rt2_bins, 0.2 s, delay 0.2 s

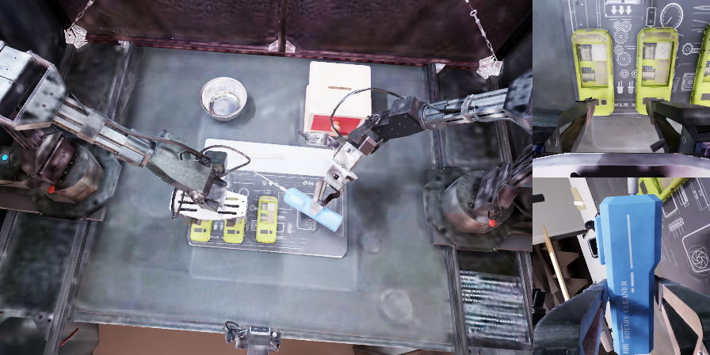R -54 -99 103, -69 55 -48, 37 -30 -88, 35. L -89 122 55, 0 0 -100, 0 -100 0, 55. Camera -293 4 865, 37 1 -93, 7 -100 2

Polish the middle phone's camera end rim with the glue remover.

0 128 128 128 128 128 128 255 128 115 124 128 128 128 8
